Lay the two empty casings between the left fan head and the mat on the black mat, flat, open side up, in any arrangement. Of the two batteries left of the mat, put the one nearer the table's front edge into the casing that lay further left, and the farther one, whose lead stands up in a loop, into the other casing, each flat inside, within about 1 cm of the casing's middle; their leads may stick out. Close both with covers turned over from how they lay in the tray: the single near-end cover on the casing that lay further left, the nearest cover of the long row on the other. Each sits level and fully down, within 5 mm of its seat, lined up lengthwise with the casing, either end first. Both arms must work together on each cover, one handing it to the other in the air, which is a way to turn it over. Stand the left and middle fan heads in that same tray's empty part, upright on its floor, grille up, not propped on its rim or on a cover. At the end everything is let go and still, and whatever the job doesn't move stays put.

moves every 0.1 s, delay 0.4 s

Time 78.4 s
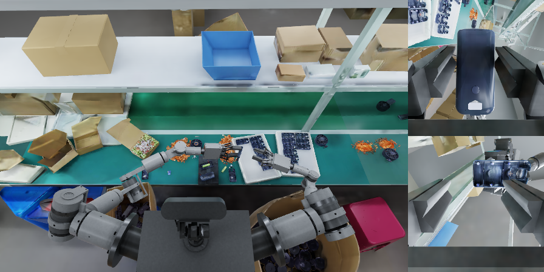C557 R572794407407491535469469410058e634782307 L553793408597521510518405527042e409763354

hold
L500505497504501502500e498499502
L498517490513506508500e498495506
L494534485524513516500e499489511
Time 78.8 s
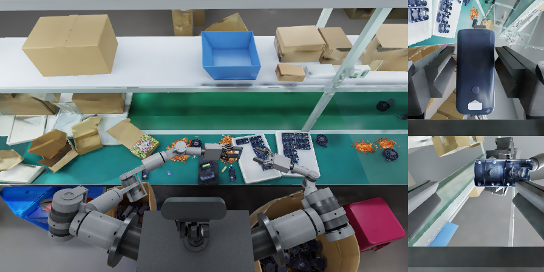C557 R572795407407491536469469410073e634782307 L553793407597522509518405527042e408762355

L486549485533519522500e499484516
L474561490539523526500e498481518
L460568500543526529500e497479518
L448567514543528531500e497478518
L438561527541528531500e498479517
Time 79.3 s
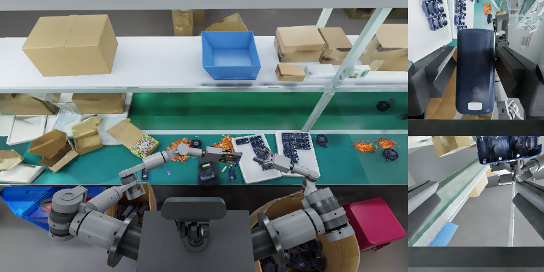C557 R572795407407491535469469410073e634782307 L551804403593536504536407497042e408759358

L437548535537526529500e497481515
L441536537530523526500e498483512
L453523532522518520500e499487509
L472512520513510512500e499493505
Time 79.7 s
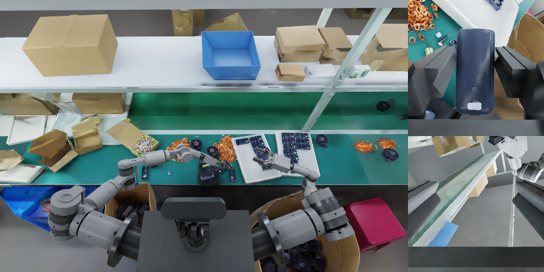C557 R572795407407491535469469410073e634782307 L532833405570572505553454429042e407750365

L489504508505503504500e499497502
hold
hold
hold
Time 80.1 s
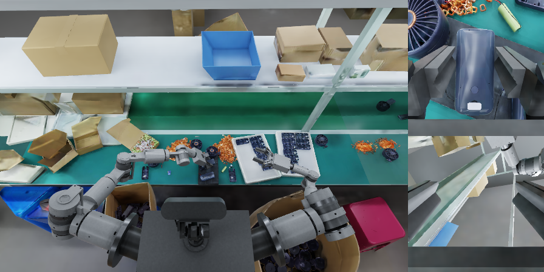C557 R572795407407491535469469410073e634782307 L510847418546587520534504406042e406744370

hold
L500505499
L501510498
L501510497
L501507496
L501505496
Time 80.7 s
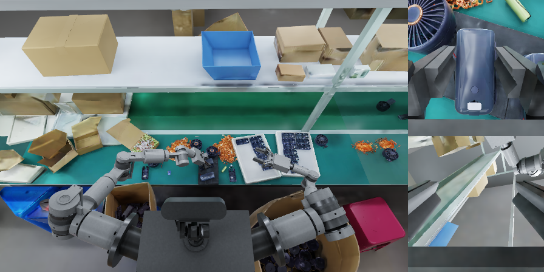C557 R572795407407491535469469410073e634782307 L508848419544587521532507405042e406743370

L501505497
L501504498
L500503499
L500503500
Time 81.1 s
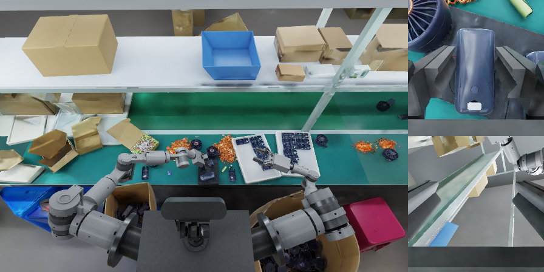C557 R572795407407491535469469410073e634782307 L509851418544587521532507405042e407745369

L500503500
L500501499500500500514
L500500500500500500507
hold
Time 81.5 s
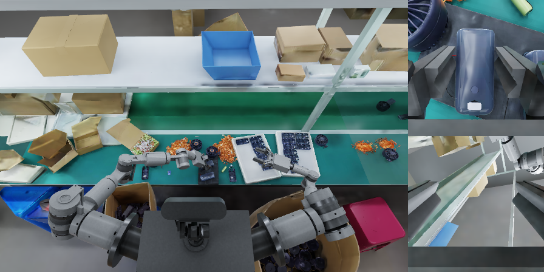C557 R572795407407491535469469410073e634782307 L509853418544587521532507406043e408746368

hold
hold
hold
L499499501
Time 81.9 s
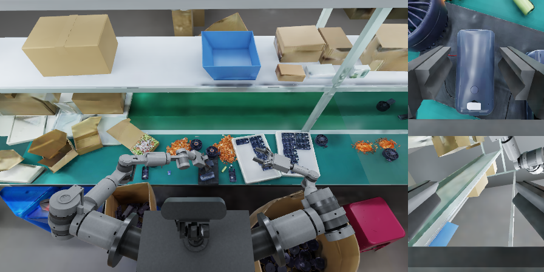C557 R572795407407491535469469410073e634782307 L509853418544587521532507406051e408746368

L499497502
L499495503500500500504
L499493503
L499484502
L500475501
L500481502500501500521
L500490501500501500521
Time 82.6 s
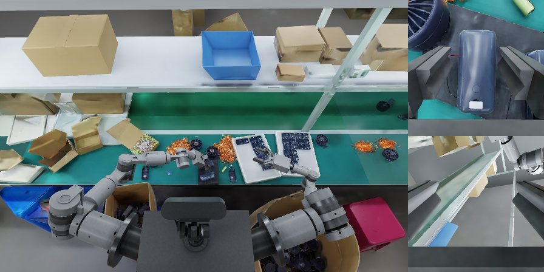C557 R572795407407491535469469410073e634782307 L509852418544587521532507406051e407745369

L500496500500500500515
hold
hold
hold
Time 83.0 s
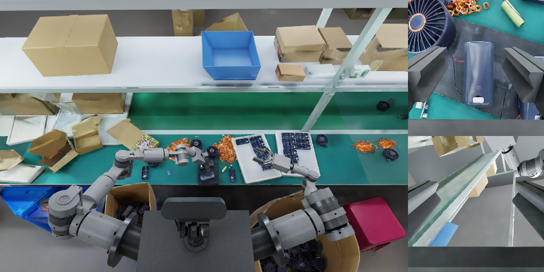C557 R572795407407491535469469410073e634782307 L509844418544587521531507405064e405742372

L499499504500498500500e500502499
L497499514500492498500e498508496
L492500526501486496500e495515491
L484502535501481495500e493522487
L474506539500477495500e493525484
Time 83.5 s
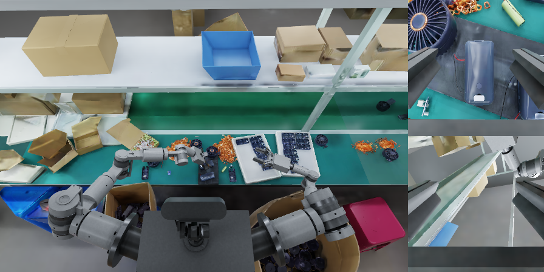C557 R572795407407492535469469410073e634782307 L509844419544587521532507405073e404742371

L464511539500475496500e492526482
L457516535500475496500e492525481
L456518527499478497500e492522482
L460517519499482498500e494517485
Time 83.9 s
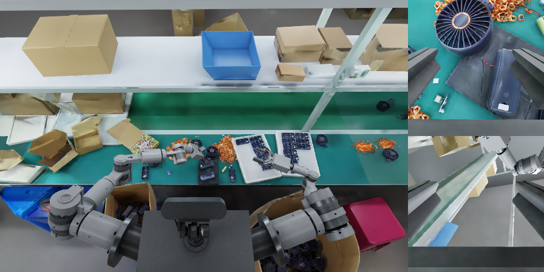C557 R572795407407492535469469410073e634782307 L503843432543584533555505416073e402748368

L475511510500489499500e496511491
L490505503500497500500e499504496
hold
hold
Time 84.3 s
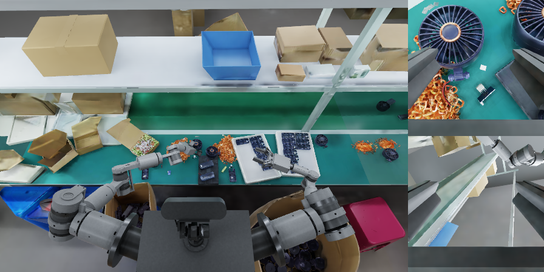C557 R572795407407492535469469410073e634782307 L486849446534582546581500441073e399758361

hold
hold
L501506502
L503511505
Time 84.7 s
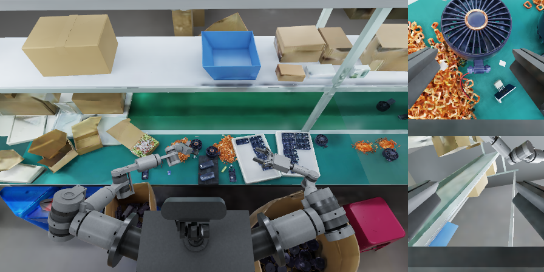C557 R572795407407492535469469410073e634782307 L481852448531582548585500447073e398760358

L503512505
L504508505
L505504506
L506503507
L505503507
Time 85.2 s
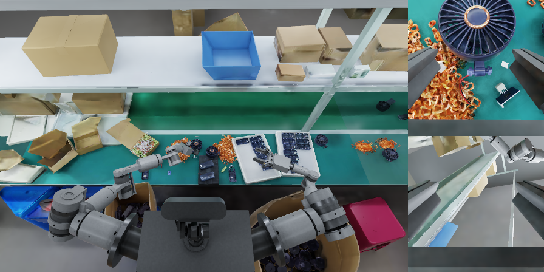C557 R572795407407492535469469410073e634782307 L481855449531582548585500447073e401760358

L505502506
L505502506
L503501504
L502500501
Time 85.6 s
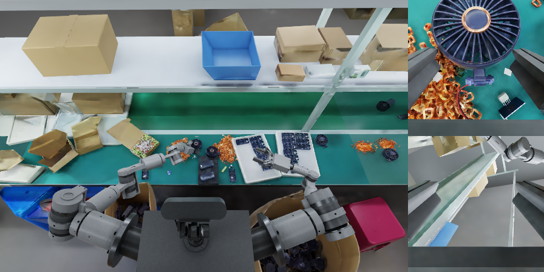C557 R572795407407492535469469410073e634782307 L483857452531582548584500446073e407758358

L501500500500500500495
L500500500500500500495
L500500500500500500495
L500500500500500500505
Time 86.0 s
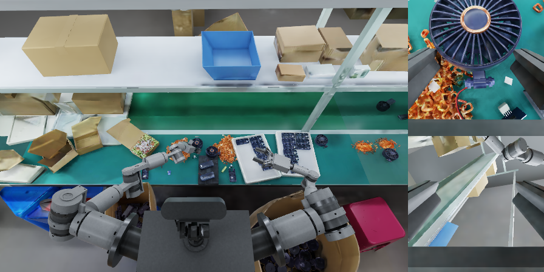C557 R572795407407492535469469410073e634782307 L485858454531582548584499447074e412757358

hold
L500490500
L500480500
L494474489500509501500
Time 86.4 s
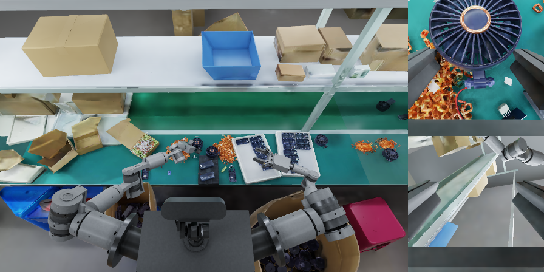C557 R572795407407492535469469410073e634782307 L485858454531582548584499447073e411757359

L489472477500517501500
L484473476500518500500e440494512
L486473475500518499500e447488512
L490485486500510500500
L495497498
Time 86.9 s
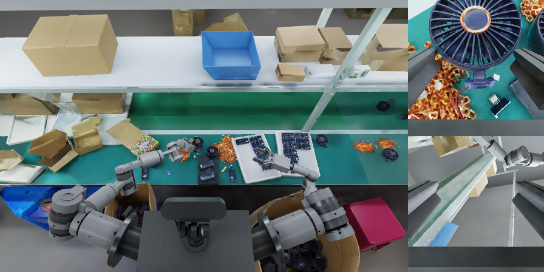C557 R572795407407492535469469410073e634782307 L485849450535582545578500438073e400756361

hold
hold
hold
L497503493500502500500e494502498
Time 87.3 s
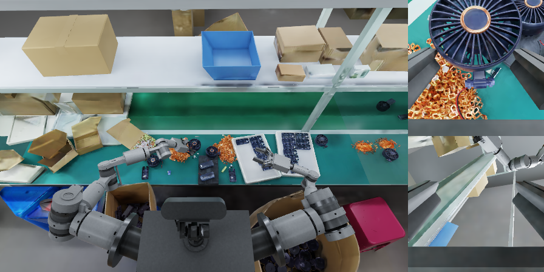C557 R572795407407492535469469410073e634782307 L480841442543582537565500424073e382754365

L489512476500509500500e478504494
L479523455500516501500e461506488
L472527439500520501500e451506484
L469526431499520500500e449503481
L471520438498516499500e456500482
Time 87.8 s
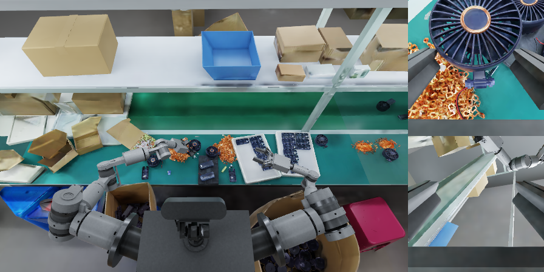C557 R572795407407492535469469410073e634782307 L479841439545582535562500421073e379754364

L481512459499510499500e472499488
L491505485500503500500e489499495
L498501498
hold
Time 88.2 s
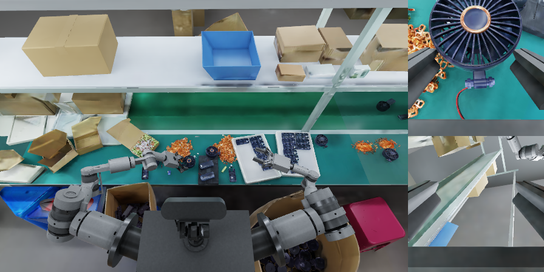C557 R572795407407492535469469410073e634782307 L468852413553582521536500407073e362756358

hold
hold
L500503500500501500500
L499506500
